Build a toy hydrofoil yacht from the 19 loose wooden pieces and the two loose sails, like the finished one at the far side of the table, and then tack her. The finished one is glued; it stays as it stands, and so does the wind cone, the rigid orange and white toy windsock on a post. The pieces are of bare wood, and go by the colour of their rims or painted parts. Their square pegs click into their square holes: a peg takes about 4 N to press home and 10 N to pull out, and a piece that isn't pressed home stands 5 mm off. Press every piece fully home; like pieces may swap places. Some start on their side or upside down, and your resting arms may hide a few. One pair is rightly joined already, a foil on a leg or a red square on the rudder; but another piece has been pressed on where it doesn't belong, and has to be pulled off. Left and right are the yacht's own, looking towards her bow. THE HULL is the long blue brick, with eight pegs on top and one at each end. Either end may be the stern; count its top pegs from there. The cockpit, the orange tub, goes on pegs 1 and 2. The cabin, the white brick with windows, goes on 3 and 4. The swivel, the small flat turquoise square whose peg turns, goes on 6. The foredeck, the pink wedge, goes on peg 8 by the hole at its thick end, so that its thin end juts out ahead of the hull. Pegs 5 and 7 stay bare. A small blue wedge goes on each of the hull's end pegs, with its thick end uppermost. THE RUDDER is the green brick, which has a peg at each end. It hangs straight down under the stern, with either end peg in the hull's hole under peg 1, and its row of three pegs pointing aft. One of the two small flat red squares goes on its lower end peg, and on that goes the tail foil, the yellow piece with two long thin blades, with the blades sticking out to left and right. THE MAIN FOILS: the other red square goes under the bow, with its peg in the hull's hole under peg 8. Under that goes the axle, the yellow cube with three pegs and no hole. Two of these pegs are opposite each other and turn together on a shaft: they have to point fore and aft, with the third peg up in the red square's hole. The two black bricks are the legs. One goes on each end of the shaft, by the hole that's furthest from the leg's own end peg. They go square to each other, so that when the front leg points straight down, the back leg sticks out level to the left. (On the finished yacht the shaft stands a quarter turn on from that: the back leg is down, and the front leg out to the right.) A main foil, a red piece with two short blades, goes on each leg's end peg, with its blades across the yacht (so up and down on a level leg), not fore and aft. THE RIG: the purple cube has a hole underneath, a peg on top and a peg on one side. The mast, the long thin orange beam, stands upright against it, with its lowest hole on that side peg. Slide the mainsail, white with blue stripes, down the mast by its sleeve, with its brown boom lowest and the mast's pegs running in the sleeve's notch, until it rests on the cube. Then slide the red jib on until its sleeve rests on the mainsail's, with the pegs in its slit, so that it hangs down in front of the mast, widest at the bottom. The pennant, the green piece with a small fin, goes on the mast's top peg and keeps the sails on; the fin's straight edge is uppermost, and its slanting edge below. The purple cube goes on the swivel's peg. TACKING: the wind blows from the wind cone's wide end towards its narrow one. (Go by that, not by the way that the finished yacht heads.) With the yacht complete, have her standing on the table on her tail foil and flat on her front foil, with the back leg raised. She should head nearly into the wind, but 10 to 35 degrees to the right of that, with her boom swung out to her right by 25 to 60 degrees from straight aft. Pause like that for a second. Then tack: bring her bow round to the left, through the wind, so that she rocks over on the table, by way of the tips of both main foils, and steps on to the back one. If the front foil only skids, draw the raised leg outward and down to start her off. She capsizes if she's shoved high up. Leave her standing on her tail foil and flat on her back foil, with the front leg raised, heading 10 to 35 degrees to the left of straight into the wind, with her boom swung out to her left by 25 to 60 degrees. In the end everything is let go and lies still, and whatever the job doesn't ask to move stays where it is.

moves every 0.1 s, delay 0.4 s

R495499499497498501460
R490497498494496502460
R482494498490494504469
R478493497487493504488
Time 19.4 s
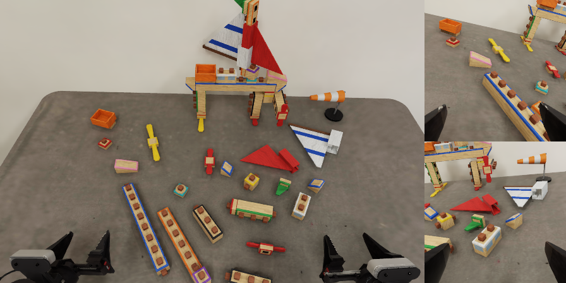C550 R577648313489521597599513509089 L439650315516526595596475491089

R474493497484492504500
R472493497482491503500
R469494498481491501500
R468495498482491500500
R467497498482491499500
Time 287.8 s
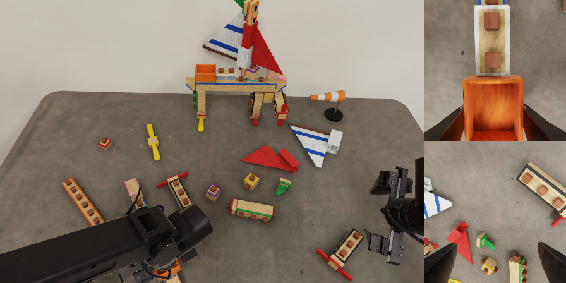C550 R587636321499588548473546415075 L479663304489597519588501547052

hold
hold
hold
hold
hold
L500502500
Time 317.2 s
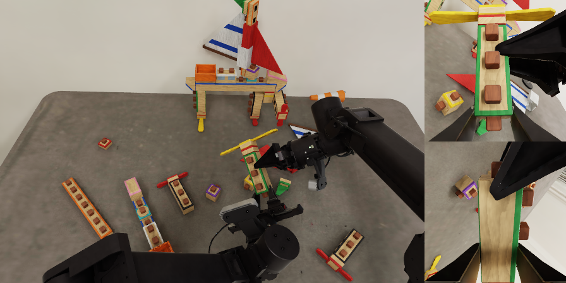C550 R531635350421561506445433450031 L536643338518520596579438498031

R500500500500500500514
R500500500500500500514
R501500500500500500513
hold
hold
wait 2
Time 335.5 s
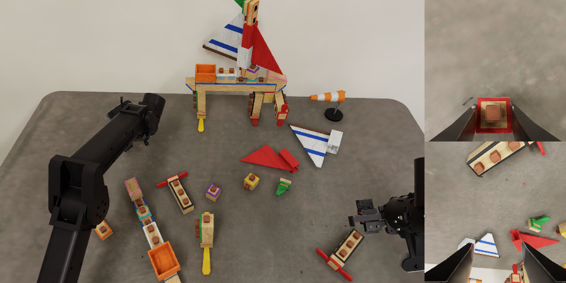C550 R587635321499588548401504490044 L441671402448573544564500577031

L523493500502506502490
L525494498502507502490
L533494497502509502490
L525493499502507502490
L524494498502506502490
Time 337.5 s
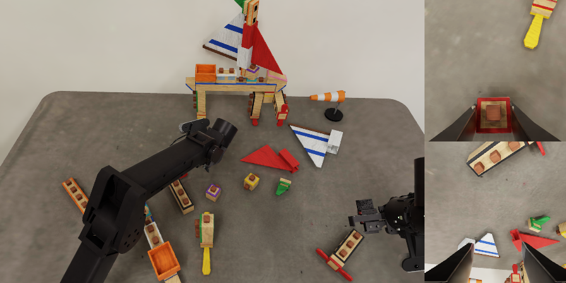C550 R587635321499588548401504490044 L497673389477572565594500533031

L511498496502503502490
L508497498502502501490
L503500500
L499503502
L496504504503498502490
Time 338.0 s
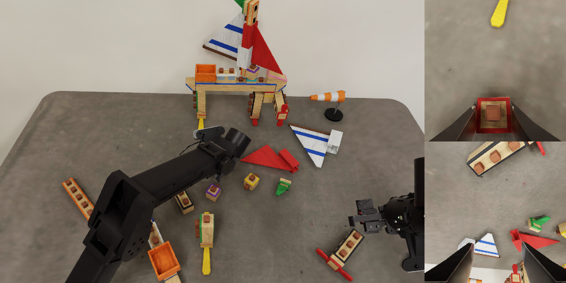C550 R587635321499588548401504490044 L505674385483572567597500524031

L497505504503498502490
L496503503502498502490
L495502503502498502490
L495502503502498502490
L496502503502498502490
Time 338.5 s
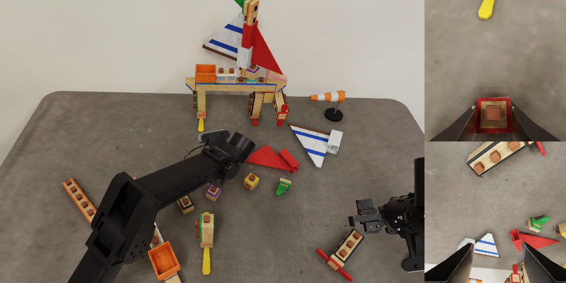C550 R587635321499588548401504490044 L508676384485572568597499522031

L496501502502499502490
L495501502
L495501502
L495501502
L496501501
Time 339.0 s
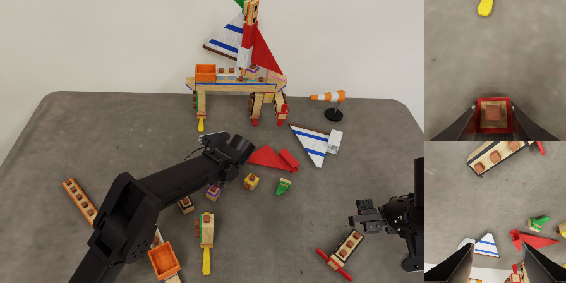C550 R587635321499588548401504490044 L508677384485571569597499523031

L496501501
L496501501
L496501501
L496501501
L497501500
L498501500
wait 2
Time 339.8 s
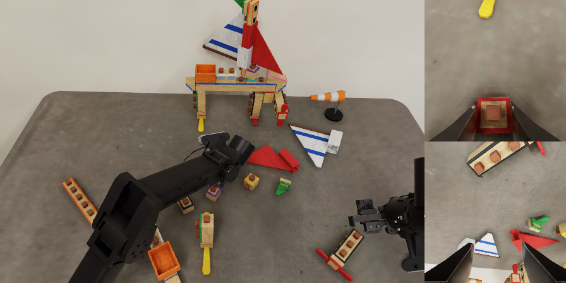C550 R587635321499588548401504490044 L507677384484570569597499523031

L499501500500499500516
L499501500500499500516
L500501500499500500514
L503495500
L505495500
L505496500
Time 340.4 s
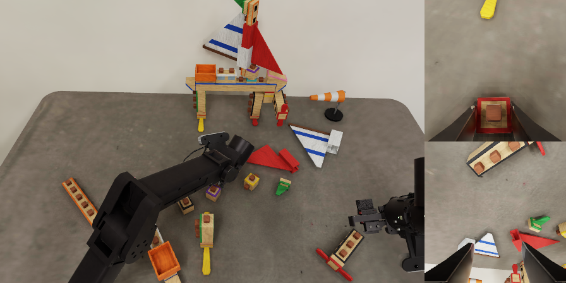C550 R587635321499588548401504490044 L506679384483571569597501524044

L504496501
R499499503500496498500 L505489494
R497499507500493496500 L507483487
R495497511500488494500 L507479481
R495496514501485492500 L504480479
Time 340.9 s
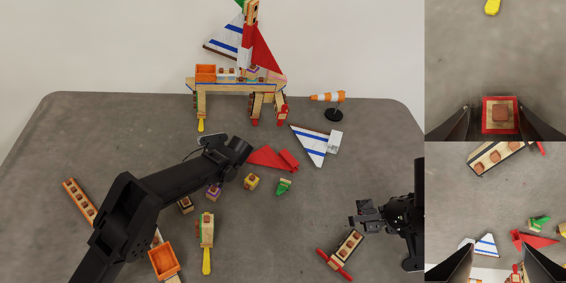C550 R587636321499588548401504490044 L506678384483571568597501524045

R494496515501484491500 L487478487500498499500
R494497515501484491500 L474476495500496497500
R495497513501487492500 L472479502500496496500
R496497512501487493500 L472481502499496495500
R495497513501487493500 L472482499498497494500
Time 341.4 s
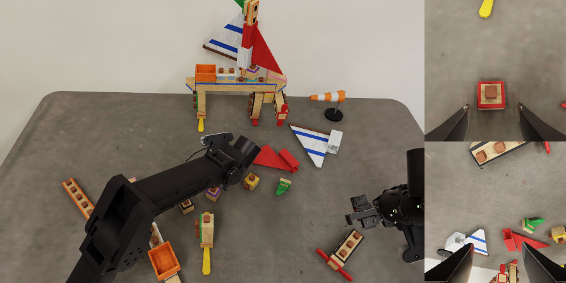C550 R585635326497588547405512473044 L508669377485571569598499522045

R494498513501486493500 L471479499499497494500
R494498513501486492500 L467479498499496494500
R494498513501486492500 L467481496499497494500
R494499513501487492500 L469482494499497494500
R494499513502487492500 L469482494499497494500
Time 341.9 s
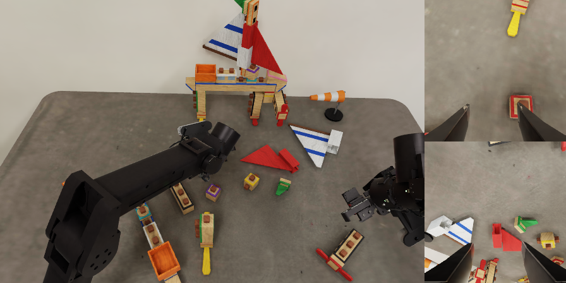C550 R582634331496588547414521453044 L494658378487573567595491529045

R494499513502487492500 L468483492500497494500
R494499514501487492500 L468484490499497495500
R493500514501487492500 L469484489500497495500
R493500513501486492500 L469484487500498494500
R493500513502486492500 L469485486500498494500
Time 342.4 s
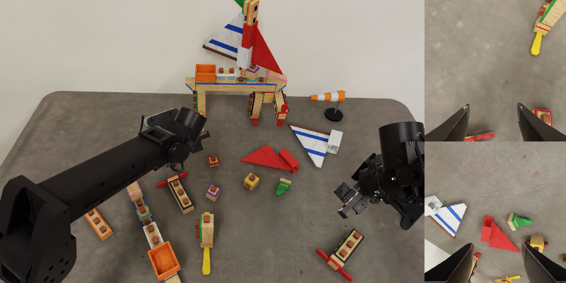C550 R578634337496588547428530437044 L478649375490575566592482534045

R492500513502486492500 L469485485501497494500
R492500513502487492500 L470487482501497494500
R492500514501487492500 L471487482501498494500
R492501514501487491500 L472488480502498494500
R492502513501486491500 L473489478502498494500
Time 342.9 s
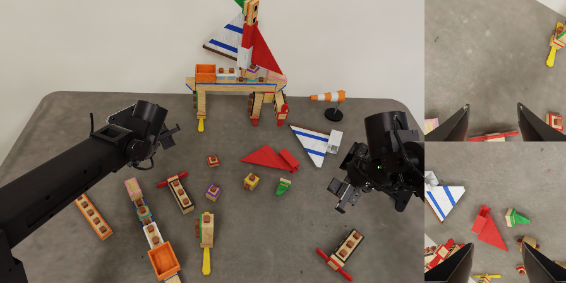C550 R574634343494588546449537423044 L462640368493575565588473540045

R492502512502487492500 L474489477502498494500
R492501513502487492500 L475490476503498494500
R491502513502487492500 L475493473503498494500
R491502513502487492500 L476494473503498494500
R490502513502486491500 L478495472503497493500
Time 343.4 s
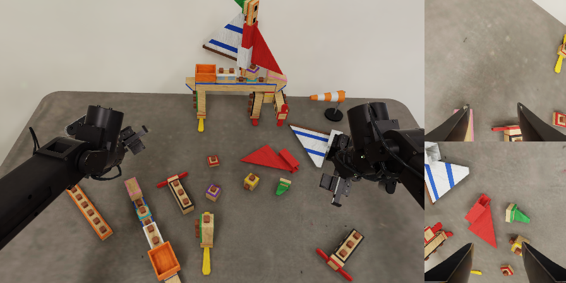C550 R569635348494589546468542415044 L449635359497574567583464543045

R489502514502486491500 L480496470504498493500
R490503513502487492500 L483498471504498494500
R489504513502486491500 L485500471504498494500
R487504514503484490500 L486502469505498494500
R490503512502487492500 L490502476504499496500
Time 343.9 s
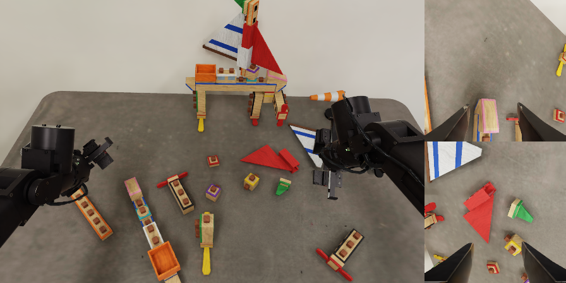C550 R564636353494589546491546411044 L437632346501572570576454546045

R489504513502486492500 L492503478505499496500
R486505515503484490500 L492505474505499496500
R481507515503481489500 L493506474505498496500
R481507516503480488500 L495506478505499497500
R482507516503480488500 L498505487503500498500
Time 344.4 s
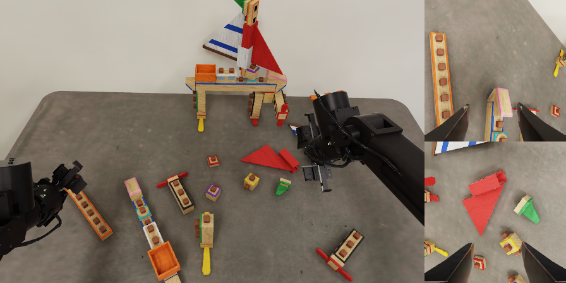C550 R557638359493588546519547414044 L429634331504566575569444546045

R481508515503480488500 L500501495
R480508514504480488500
R479509514504480489500
R479509514504480489500
R479510513504480488500
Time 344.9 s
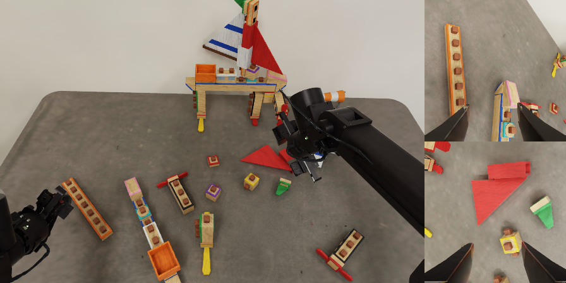C550 R549641364492588546548544424044 L427636324505563577565439546045

R478510512504480488500
R478511512504480489500
R478511512504480489500
R477511512504481489500
R476512510504480488500
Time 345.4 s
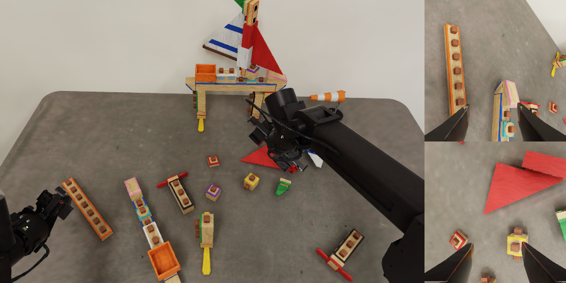C550 R538646369491588546576536446044 L427636324505563578566439545045

R476513509504480488500
R476514509505480489500
R475514509505480489500
R476514508505481489500
R476514507505481490500
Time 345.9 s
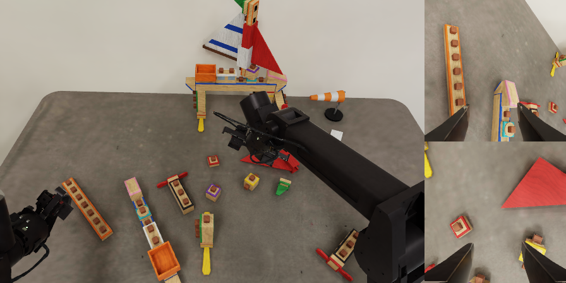C550 R527651372490588546593524474044 L427636324505562578566439545045

R478514506504483491500
R481513506504485492500
R488509505503491494500
R490508505503493495500
R490507506503493496500
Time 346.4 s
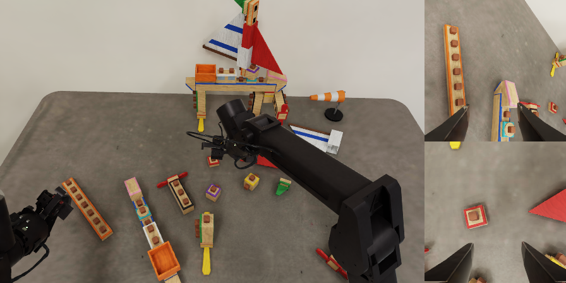C550 R515657374489587547599511504044 L427636324505562578566439545045

R490509505502493496500
R493506504502496497500
R496506504502497498500
R496507505502498498500
R496509506501498498500
